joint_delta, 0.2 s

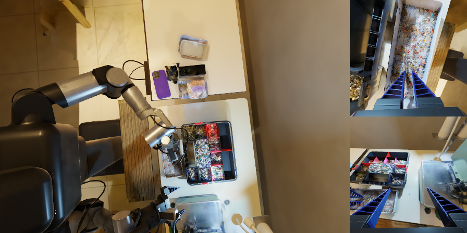R joints -10 -7 -8 -137 -14 86 -93, 438 -231 162, 80 10 -59, 11 -99 -1, 103. L joints -61 34 -57 -85 64 71 106, 402 13 23, 9 -33 -94, -97 -26 0, 21. Camera 446 110 1039, 0 5 -100, 99 -10 0

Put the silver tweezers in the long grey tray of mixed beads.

L484542524440528539480501
